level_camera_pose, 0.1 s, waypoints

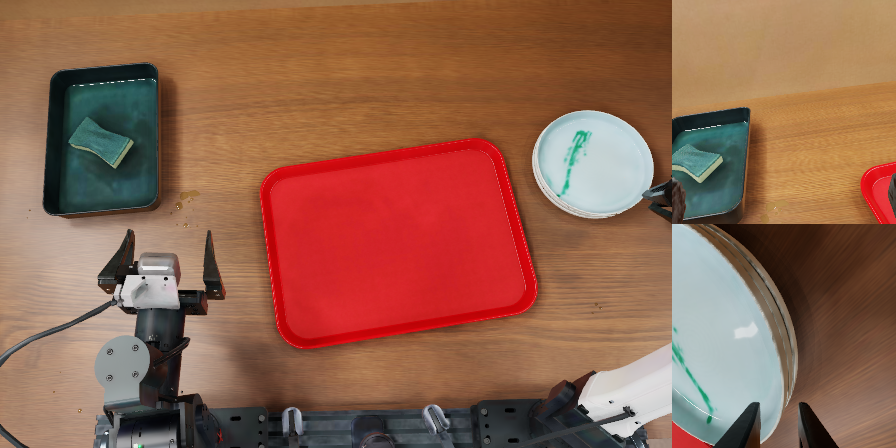R 477 813 290, -27 91 32, 58 41 -70, 20. L -221 703 195, -1 9 100, 100 9 0, 97. Camera 888, -1 95 30, 100 1 0
R619703322473591532558541430020 L445676299499509600600509500097

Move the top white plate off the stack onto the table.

R619706323473591531558541429021 L445676299500509600600509500097
